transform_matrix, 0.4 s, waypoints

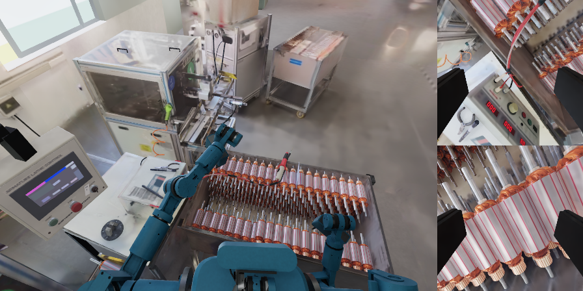R 385 -415 72, 27 1 -96, -65 -74 -19, 72. L 672 139 285, 24 16 -96, -78 -55 -29, 72. Camera -116 59 1202, 70 5 -71, 5 -100 -2
right matrix: 0.712 -0.647 0.272 0.385 -0.673 -0.739 0.005 -0.415 0.198 -0.187 -0.962 0.072; gripper: 0.072
left matrix: 0.576 -0.782 0.239 0.672 -0.817 -0.554 0.157 0.139 0.010 -0.286 -0.958 0.285; gripper: 0.072

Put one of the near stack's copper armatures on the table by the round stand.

right matrix: 0.713 -0.646 0.273 0.385 -0.673 -0.740 0.005 -0.415 0.198 -0.187 -0.962 0.072
left matrix: 0.382 -0.892 0.242 0.631 -0.924 -0.367 0.103 0.055 -0.003 -0.262 -0.965 0.251
